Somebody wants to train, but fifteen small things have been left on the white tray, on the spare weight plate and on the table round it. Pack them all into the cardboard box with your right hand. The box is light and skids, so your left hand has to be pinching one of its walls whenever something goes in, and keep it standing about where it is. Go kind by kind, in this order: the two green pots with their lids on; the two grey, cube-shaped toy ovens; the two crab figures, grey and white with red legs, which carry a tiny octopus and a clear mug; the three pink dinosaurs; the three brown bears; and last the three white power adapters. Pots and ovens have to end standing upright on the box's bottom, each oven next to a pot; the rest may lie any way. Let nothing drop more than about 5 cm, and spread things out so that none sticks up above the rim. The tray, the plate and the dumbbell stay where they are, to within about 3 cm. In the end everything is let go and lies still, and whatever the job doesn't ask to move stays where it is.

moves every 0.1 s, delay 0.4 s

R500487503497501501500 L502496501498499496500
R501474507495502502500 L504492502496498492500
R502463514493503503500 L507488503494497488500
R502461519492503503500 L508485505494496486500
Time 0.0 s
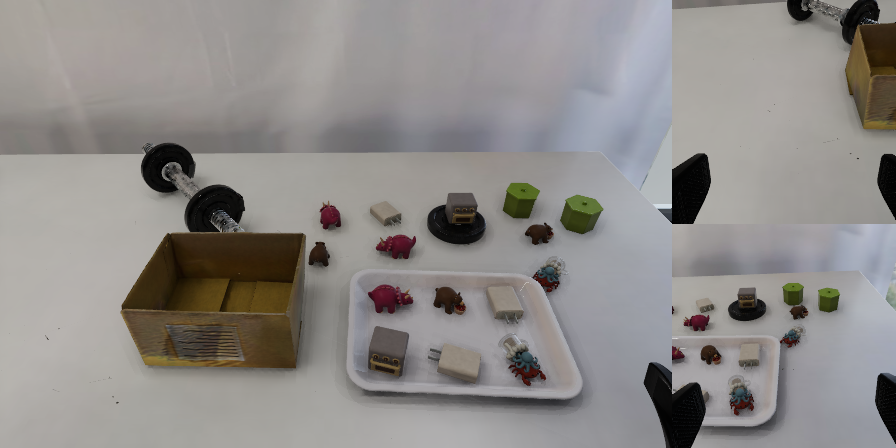C537 R572572299502525597600498498100 L420580296492543590600508505100

R502463522491503503500 L509485505493496485500
R502475516493502502500 L506490504495497488500
R502479519493503503491 L506491505494497488492
R502480525492504503491 L506490507494496487492
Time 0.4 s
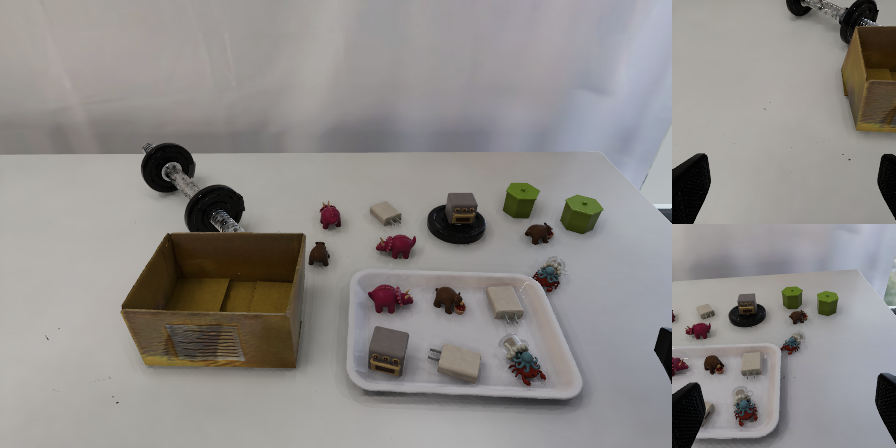C537 R572563302503530595600500497100 L422578296494547588600501506100

R502476531492505504495 L508488508493496486495
R502481524494504501500 L507490506495497489500
R503484527494504501494 L508491507494497489492
R503487532493503501494 L508491509493497488492
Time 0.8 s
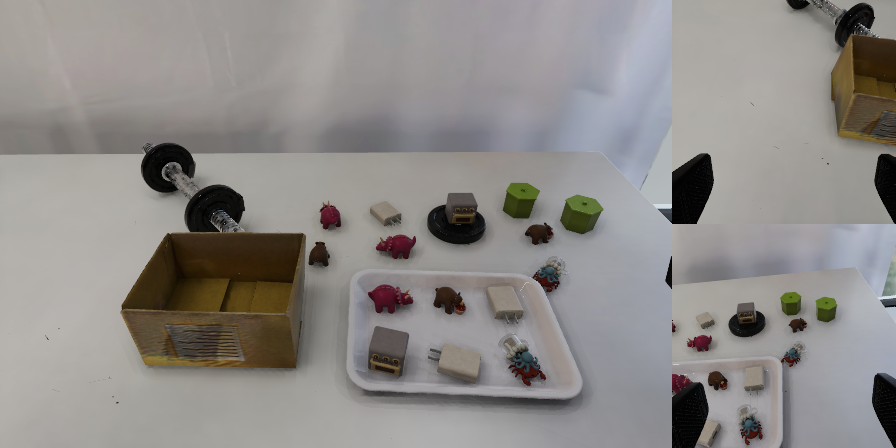C537 R573553308504537593600503494094 L423574298497553585599489510095

R502485538492503501500 L509489512492496486500
R502489529494503501500 L508491509494497489500
R502493530494503501495 L507491510494496489492
R503495535494504501495 L507492511493495488492
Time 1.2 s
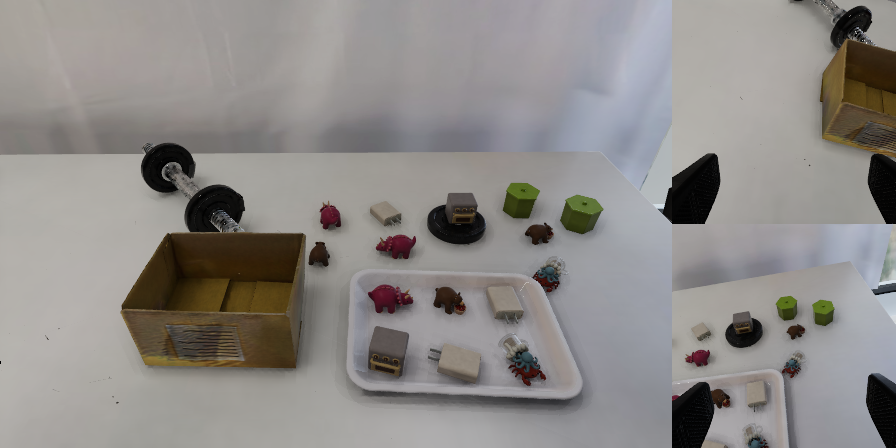C537 R573546317507543590599507489088 L425571300500558581597479515087

R503495542493504501500 L508491514492495487500
R503496532495503500500 L508493511494497489500
R503500532495503500495 L509493512494497489492
R502503535494504500495 L509493513493496488492
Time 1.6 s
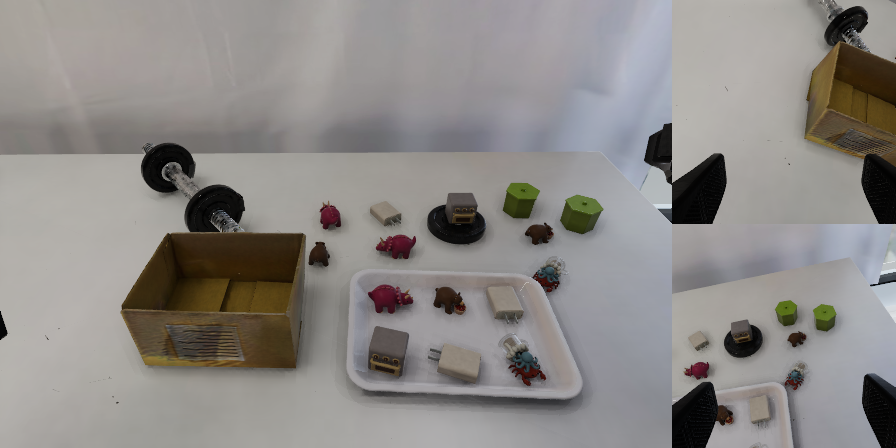C537 R573542328509549587599508486084 L427568303505564577593469520079

R502503542493505500500 L509492516492495487500
R503503532495504500500 L507494513494496490500
R502507532495503500495 L508495513494496490492
R502510535495503500495 L509495515493496489492
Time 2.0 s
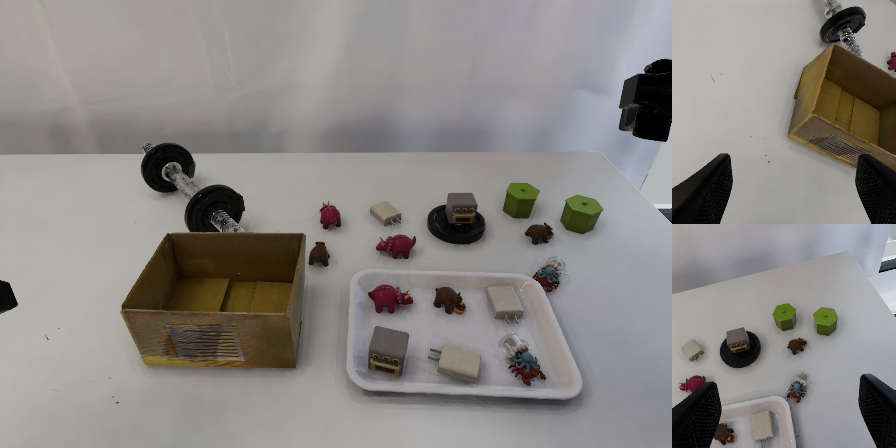C537 R574541342511556582598508481079 L430566308510569572587459527070

R502512541494504500500 L510494518491495487500
R502510530495503500500 L509496514493496489500
R502513529495504499495 L509497514493496489492
R502516532495504499495 L509498516492496489492
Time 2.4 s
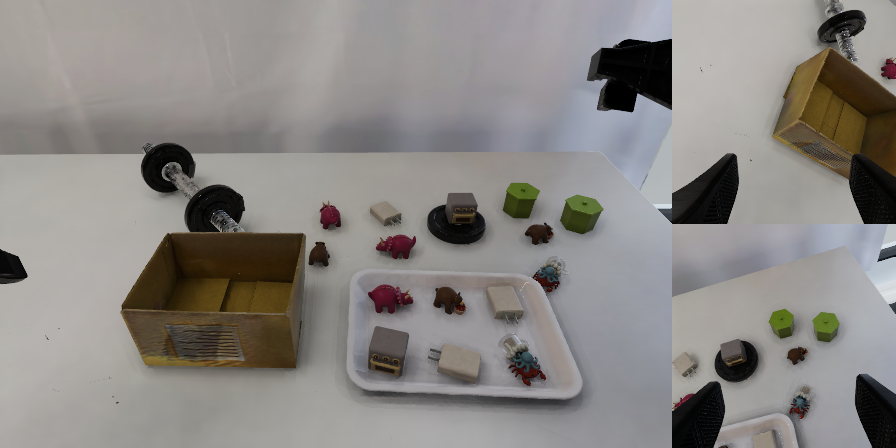C537 R574543354514560579597509476074 L431564312513572568581452535062

R502519538495504499500 L510497520491496488495
R502516529496503500500 L508497515493496490500
R502517527496503499500 L509498516493496490492
R502520529496504499500 L509500517492496489492
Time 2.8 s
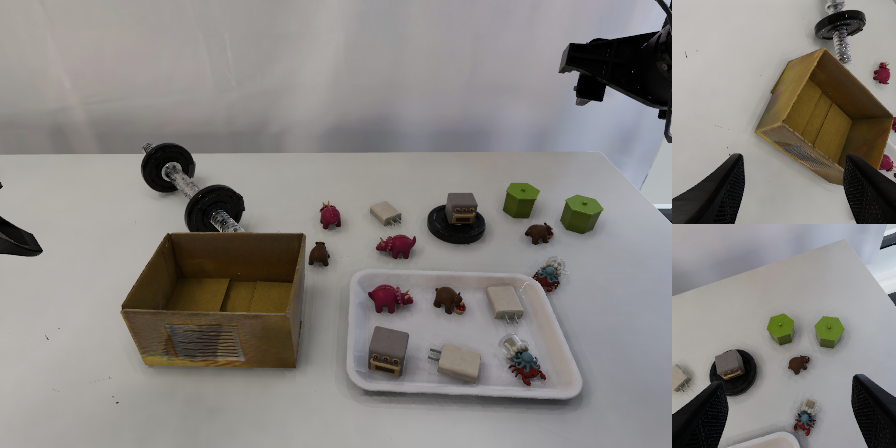C537 R575547365517564575595508471070 L433563318519576563573447543055

R503524534495504499500 L510499521491495488500
R502520526496503499500 L509500515493496490500
R502523524496503499500 L509501516493496490492
R502525526496504499500 L510502518492496490492
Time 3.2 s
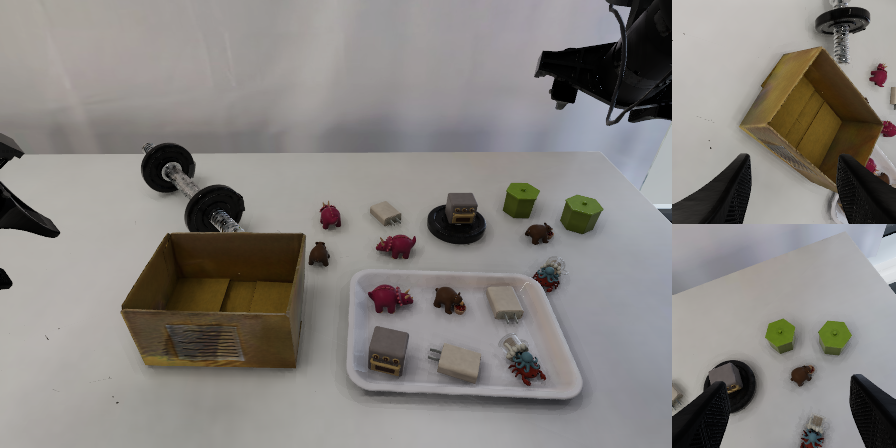C537 R575552374519567572594508468070 L435563323523578558566444550049

R502529530496505499500 L510502521490496488500
R502524522496503499500 L509501516492497491500
R502526520496503499500 L509503516492496490492
R502528521496503499500 L509504518492495490492
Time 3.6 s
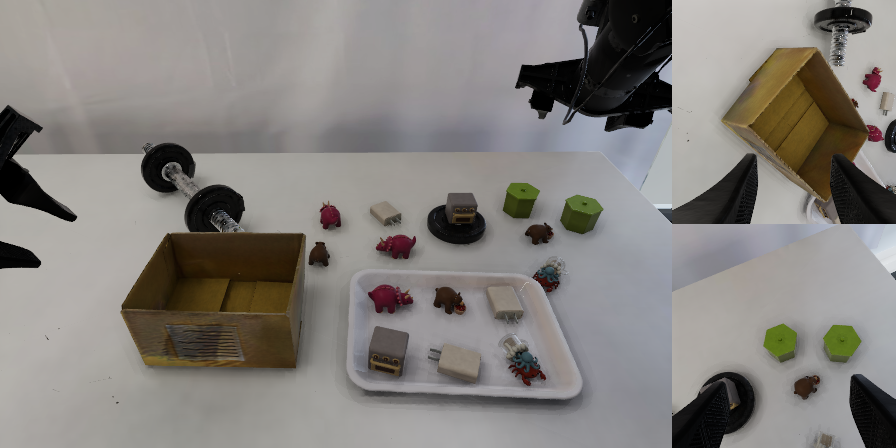C537 R575560384521570568593507464070 L437563329528580553557442558041

R502533525496504499500 L510505521490495488495
R503527518497504498500 L509504516492496491500
R503528516497504498500 L509505516492497491500
R503530517497504498500 L510506517491496490500
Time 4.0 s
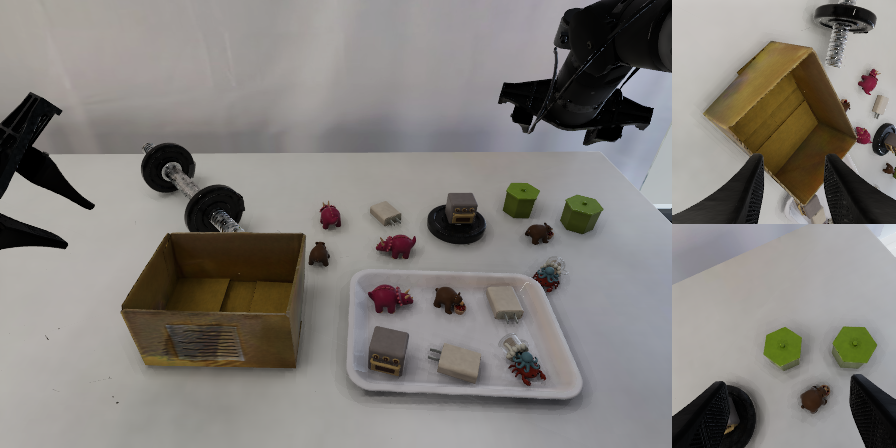C537 R575569392523573564591506460070 L439564335534581547549442565034

R503535520497504498500 L511508520490496488500
R503528514497503499500 L509506515492497491500
R503529512496503499500 L511509519489495489500
R503530512497504498500 L512513526487494486500
